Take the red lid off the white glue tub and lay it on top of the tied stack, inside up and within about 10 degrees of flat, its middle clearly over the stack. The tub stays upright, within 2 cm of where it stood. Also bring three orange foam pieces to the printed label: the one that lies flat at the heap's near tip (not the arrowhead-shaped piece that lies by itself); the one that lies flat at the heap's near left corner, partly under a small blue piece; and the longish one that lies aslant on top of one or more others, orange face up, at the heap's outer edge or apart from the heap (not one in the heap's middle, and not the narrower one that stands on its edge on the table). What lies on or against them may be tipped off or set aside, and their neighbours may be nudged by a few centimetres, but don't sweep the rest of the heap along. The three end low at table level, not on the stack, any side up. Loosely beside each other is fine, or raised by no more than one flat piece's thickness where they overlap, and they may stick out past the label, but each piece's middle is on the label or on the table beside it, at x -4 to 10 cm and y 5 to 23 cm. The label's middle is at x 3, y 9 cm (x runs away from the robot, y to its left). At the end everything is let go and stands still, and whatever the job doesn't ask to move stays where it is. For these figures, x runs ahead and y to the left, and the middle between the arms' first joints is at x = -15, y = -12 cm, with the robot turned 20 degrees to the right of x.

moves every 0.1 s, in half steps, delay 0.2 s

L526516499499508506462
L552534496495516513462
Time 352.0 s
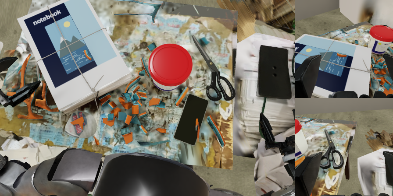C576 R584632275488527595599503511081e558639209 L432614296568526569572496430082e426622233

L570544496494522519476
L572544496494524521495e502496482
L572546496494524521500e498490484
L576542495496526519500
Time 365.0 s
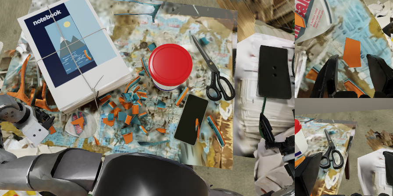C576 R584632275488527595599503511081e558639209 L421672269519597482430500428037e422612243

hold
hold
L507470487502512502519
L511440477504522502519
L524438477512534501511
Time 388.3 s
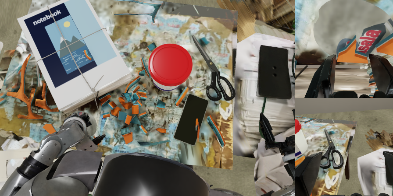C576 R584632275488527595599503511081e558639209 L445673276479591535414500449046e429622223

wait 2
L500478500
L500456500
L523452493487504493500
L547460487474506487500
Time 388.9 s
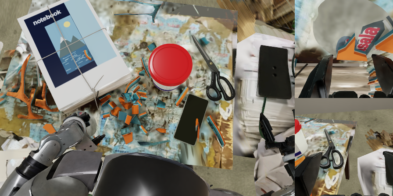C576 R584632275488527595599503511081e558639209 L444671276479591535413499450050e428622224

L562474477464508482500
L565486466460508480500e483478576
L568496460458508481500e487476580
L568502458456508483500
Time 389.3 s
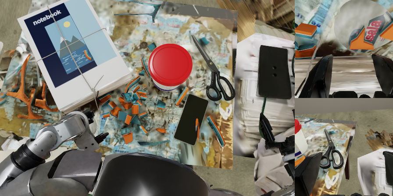C576 R584632275488527595599503511081e558639209 L452664275486596525411498455050e425619233

L570504458456506483500
L567506454454508485500
L563508453452508485500e518508570
L559508451452510487500e522508568
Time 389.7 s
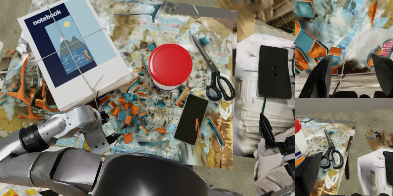C576 R584632275488527595599503511081e558639209 L464663271498600504408499462050e424617247

L536508462465504492500
L534506466469504493500
L535504472473504493500
L540500477475506491500
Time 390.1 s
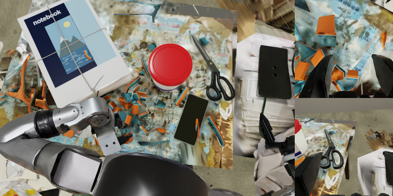C576 R584632275488527595599503511081e558639209 L474664266504598483406498467050e428619258

L520502482481504496500
L519502486484504498500
L519500490486504498500e511492527
L521498490485504496500e511488527
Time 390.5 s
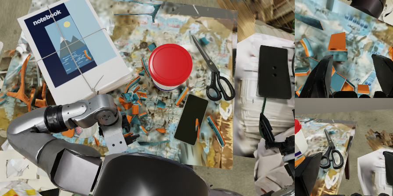C576 R584632275488527595599503511081e558639209 L480664263508595471405499469050e431622262

L515500488487502495500
L515500488487502495500
L517498494491502495500
L518496496491504495500e511488523
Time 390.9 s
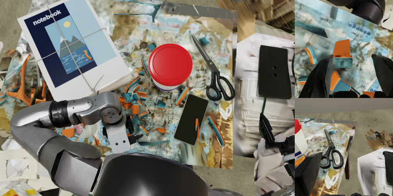C576 R584632275488527595599503511081e558639209 L482664261509593464404498471050e433621266

L516498496492502497500e509482525
L507498495494502499500
L505500493494500499500
L504498500
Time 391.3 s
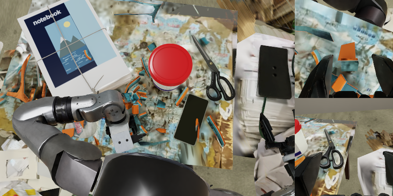C576 R584632275488527595599503511081e558639209 L485664260510591460404499473050e434620269

L504498502
L504496502
L504496504
L504496504
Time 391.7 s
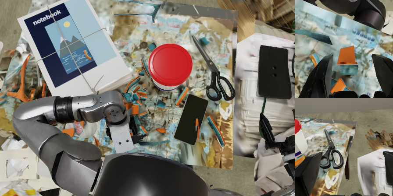C576 R584632275488527595599503511081e558639209 L485664260510590459404498473050e435620269

hold
hold
hold
hold
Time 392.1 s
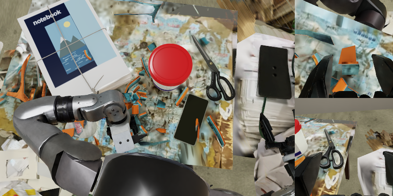C576 R584632275488527595599503511081e558639209 L485664260511590459404499473050e435621269

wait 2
L502518498
L504534496
L500546498
L498546500e504502504
L496536500e503494508
L496528496
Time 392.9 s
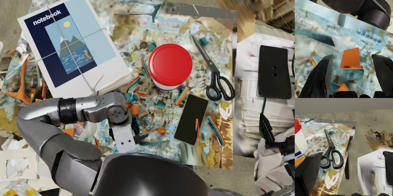C576 R584632275488527595599503511081e558639209 L486669260512590458404499472050e436623269

L495518494
L496512498
L496506498500502500466
L498504498500502500466
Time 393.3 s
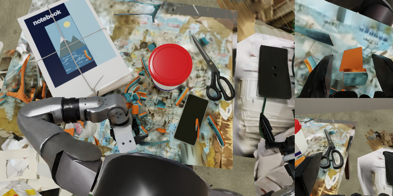C576 R584632275488527595599503511081e558639209 L486673260511590458404499473050e436622270

L498504496500502500479
L498504496500500500491
L498502498500500500491
L498502498500500502491
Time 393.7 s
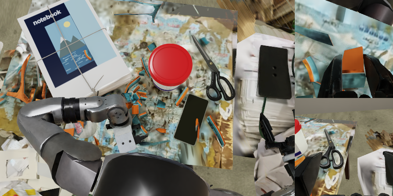C576 R584632275488527595599503511081e558639209 L486674260511590458404499473026e436622270

L499494492492500501490
L499486488484500500490
L500478486474500499490e504484514
L503472488471500495490e504482516
L502470484467500496490
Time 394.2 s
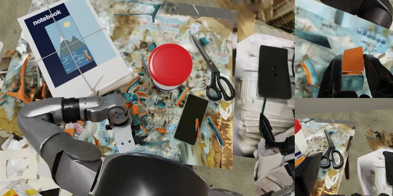C576 R584632275488527595599503511081e558639209 L486673258511588454404498473026e436622270

L504468481465498496490
L505476491477498497490
L506486497490498497490
L504492502
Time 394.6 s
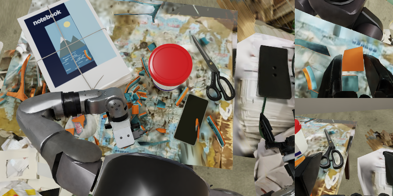C576 R584632275488527595599503511081e558639209 L486669256512579439404494474026e437620272

L504494504
L504494504
L504496504
L502496502
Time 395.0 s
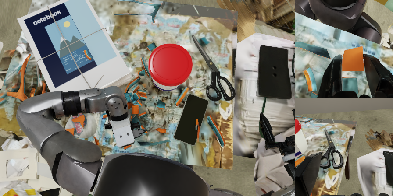C576 R584632275488527595599503511081e558639209 L486668256513577437404494474026e437620272

hold
hold
hold
hold
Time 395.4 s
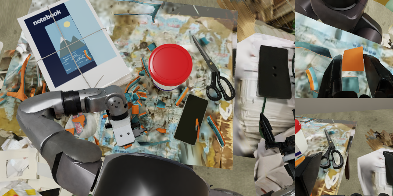C576 R584632275488527595599503511081e558639209 L486667256513577437404495473026e436619272

L464476504506500499490
L430450508512500501490
L416460506512502499490
L428482500509504495490
L430500502509504493490
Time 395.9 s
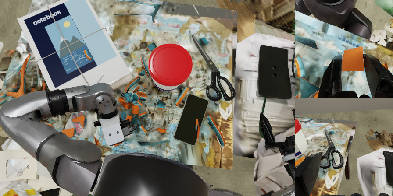C576 R584632275488527595599503511081e558639209 L477663258512580441404493472026e432611268

L424508509512502497490
L420514507512504499490
L424516507510502499490
L446514504506502499490
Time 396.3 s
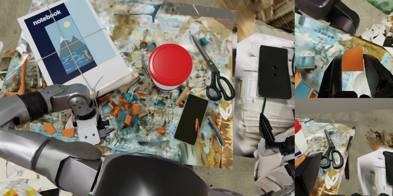C576 R584632275488527595599503511081e558639209 L464662258513583446404497472026e427600261

L456520501504502502490
L460524501
L456526499502500504490
L462524498
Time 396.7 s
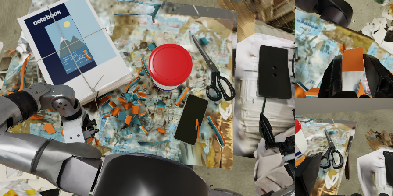C576 R584632275488527595599503511081e558639209 L456664259514585450404500474026e427597259

L473516495
L483516496
L487518495
L489520493
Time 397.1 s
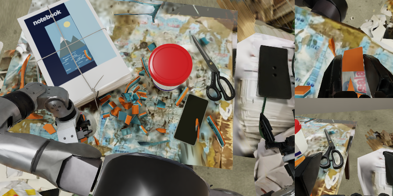C576 R584632275488527595599503511081e558639209 L451667260514586451403501474026e427598259

L487520493
L487520495
L487518495
L487518495501498506490
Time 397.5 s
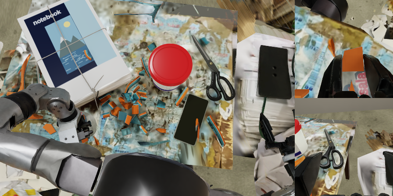C576 R584632275488527595599503511081e558639209 L452669260515586451403502474026e427600260

L487512495
L489508495
L489506495
L489506493
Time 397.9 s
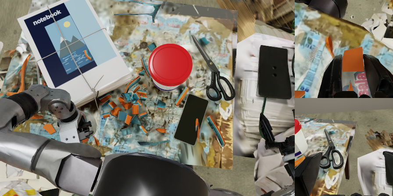C576 R584632275488527595599503511081e558639209 L451671260514587452403501474026e426601260

L489506495
L489504495
L492504497
L496502496
hold
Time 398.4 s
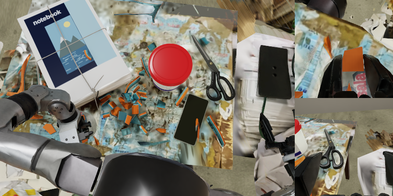C576 R584632275488527595599503511081e558639209 L450672259513586452404500474026e426601260

hold
hold
R489502507494496515460 L500500500500500500517
R478504515487490530460 L500500500500500500517
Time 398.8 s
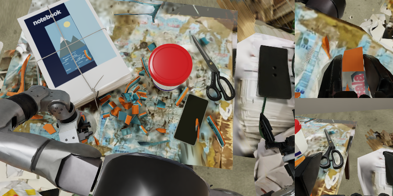C576 R584632275488527595599503511081e559639209 L450672259513586451404499473026e426601260

R466506520482486540473 L500478500500500500512
R462508520483486544492 L500456500
R464508518483486542500 L506432499
R466508518482486540500 L510422499
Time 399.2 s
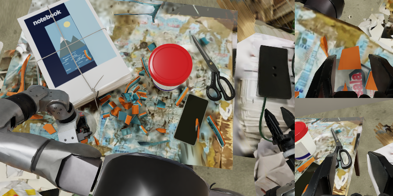C576 R581632278480532593597519514041e562638212 L449670259511587452404498473042e427599259

R473506513485488530500 L512440499499500494500
R471506513486488532500 L514468498497500494500
R468504516484486538500 L512490501
R464504520483484542500 L506496503
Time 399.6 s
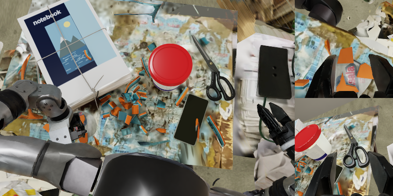C576 R576634281467535588590540518040e566636217 L449659259511587452404498473042e428590257

R462506518483484544500 L506498503
R462506518481486544500 L506498503
R462502518483484544500 L506498503
R456494521485482546500 L504498504
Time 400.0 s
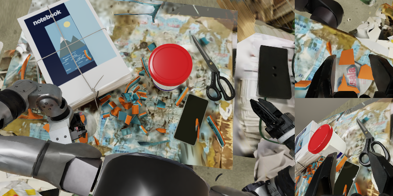C576 R571635284453534581576562518040e569633222 L449659259512586451404498473042e428590257

R458496523485484546500
R458498521485484544500
R460498521485484544500
R462498522485484544500
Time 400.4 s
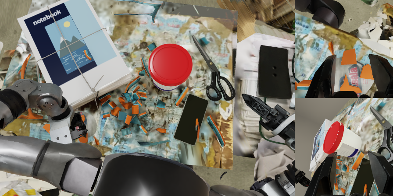C576 R565636288439529573557581516040e573630225 L450658259513586451404499473042e428590257

R462500522483484544500
R460502523483486544500
R460502523483486544500
R459504527485486544500
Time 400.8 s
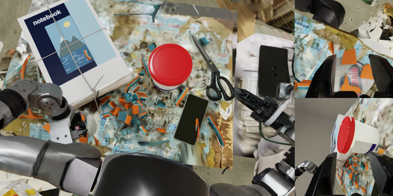C576 R558638292426519565533594510040e574627231 L450658259513586451404499473042e428590257

R457512529485486544500
R463526526487492528500
R470530521491496513500
R476522519499498506500e496496517
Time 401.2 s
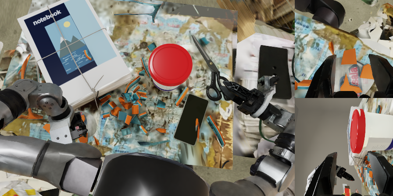C576 R550640296418505557507600502040e573626238 L450658259513586451404499473042e428590257

R482514518e500492516
R484506516505498506500
R486500516505498506500
R488500515
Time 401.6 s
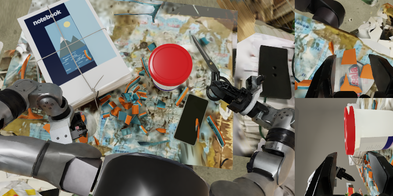C576 R547646298417505556504600498040e571626241 L450658259513586451404499473042e428590257

R491502513502500502500
R491500511
R491500511502500504500
R491498511
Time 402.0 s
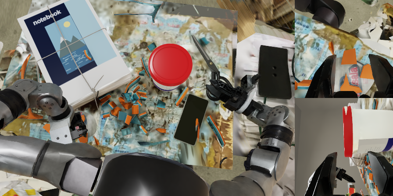C576 R545648299417503556502600498040e570627243 L450658259513586451404499473042e428590257

R495496511
R499490508
R499488508
R497488506
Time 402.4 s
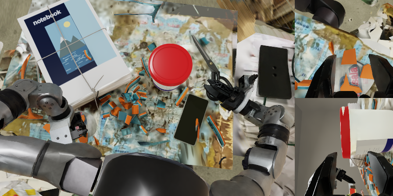C576 R544649300417502556501600497040e569627244 L450658259513586451404499473042e428590257

R499488506
R499490506
R498492504
R500496502
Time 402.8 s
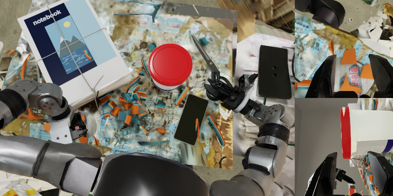C576 R544648301417502556501600498040e569627244 L450658259513586451404499473042e428590257

hold
hold
hold
R473496507500492500500
